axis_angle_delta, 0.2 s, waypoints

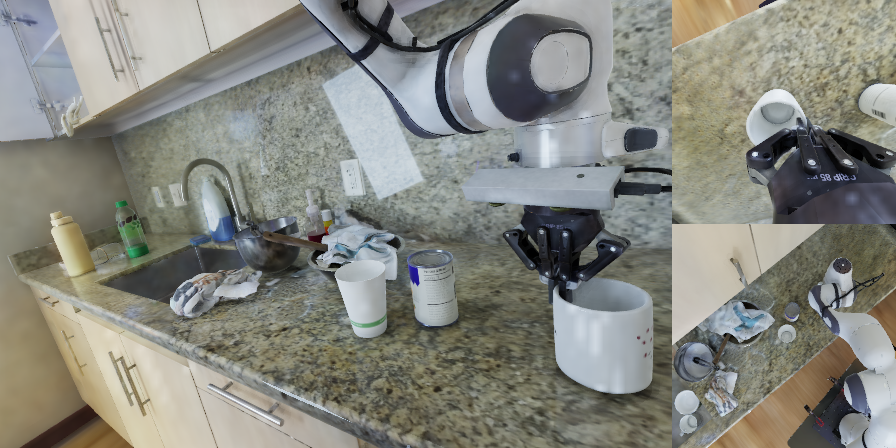R 535 -413 258, 0 0 -100, 50 86 0, 7. Camera 89 -351 499, 86 45 -25, 42 -89 -18

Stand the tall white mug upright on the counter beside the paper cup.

position: 0.1 -0.1 0.3; rotation: -0.50 0.02 0.87 0.2; gripper: 0.0
